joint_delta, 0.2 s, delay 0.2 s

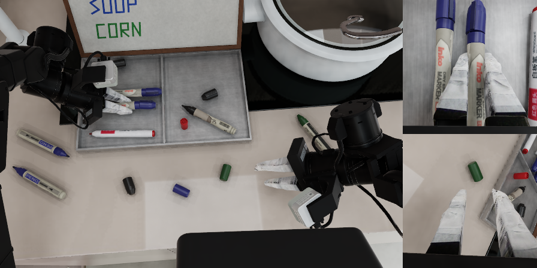R joints 30 97 -38 -10 37 -99, 238 -81 85, 8 78 -62, 62 45 64, 30. L joints -3 133 -92 37 -48 82, 415 188 22, 3 -73 -68, -100 -4 0, 16. Camera 99 39 684, 35 -1 -94, -3 -100 0

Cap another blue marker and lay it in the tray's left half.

R499499501500500500501 L480502500481508480484
